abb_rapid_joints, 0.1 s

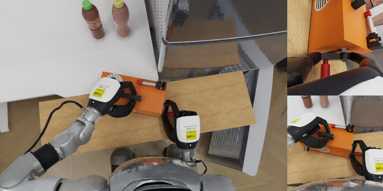R joints 43 -12 24 -4 -72 -1 -54, 235 -72 71, 70 48 -53, 67 -17 72, 58, tips -18 86 194, -20 158 200, -18 100 111, -38 101 108, -57 106 101. L joints -19 81 -61 -30 -9 5 22, 274 47 132, -1 -78 -63, 97 -16 19, 16, tips 10 106 187, 12 137 193, 12 102 112, 31 108 109, 50 113 101. Camera 117 22 891, 21 -1 -98, -5 -100 0
T_ROB_R: MoveAbsJ [42.9,-11.8,23.6,-4.3,-72.5,-0.7,-53.9], vmax, fine, tool0;
T_ROB_R: g_MoveTo 58.0;
T_ROB_R: Set_thumb [-18.1,86.1,193.6];
T_ROB_R: Set_index [-20.1,158.0,200.1];
T_ROB_R: Set_middle [-18.2,100.4,110.6];
T_ROB_R: Set_ring [-37.6,101.2,107.5];
T_ROB_R: Set_little [-56.7,105.7,101.2];
T_ROB_L: MoveAbsJ [-19.1,81.2,-60.9,-30.2,-8.9,4.6,22.1], vmax, fine, tool0;
T_ROB_L: g_MoveTo 15.5;
T_ROB_L: Set_thumb [9.6,106.1,186.7];
T_ROB_L: Set_index [11.6,137.4,192.6];
T_ROB_L: Set_middle [12.4,102.3,112.4];
T_ROB_L: Set_ring [31.4,108.0,109.3];
T_ROB_L: Set_little [49.5,113.3,101.3];

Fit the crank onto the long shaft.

T_ROB_R: MoveAbsJ [42.8,-10.6,24.5,-4.3,-73.6,0.4,-53.5], vmax, fine, tool0;
T_ROB_R: g_MoveTo 13.0;
T_ROB_R: Set_thumb [-18.0,85.7,193.8];
T_ROB_R: Set_index [-20.1,157.9,200.1];
T_ROB_R: Set_middle [-18.3,100.3,110.8];
T_ROB_R: Set_ring [-37.6,101.3,107.4];
T_ROB_R: Set_little [-56.8,105.6,101.4];
T_ROB_L: MoveAbsJ [-19.1,81.2,-61.1,-30.4,-9.0,5.5,21.7], vmax, fine, tool0;
T_ROB_L: g_MoveTo 0.0;
T_ROB_L: Set_thumb [9.8,105.3,187.1];
T_ROB_L: Set_index [11.5,136.7,192.3];
T_ROB_L: Set_middle [12.3,102.3,112.3];
T_ROB_L: Set_ring [31.4,108.0,109.2];
T_ROB_L: Set_little [49.5,113.3,101.2];
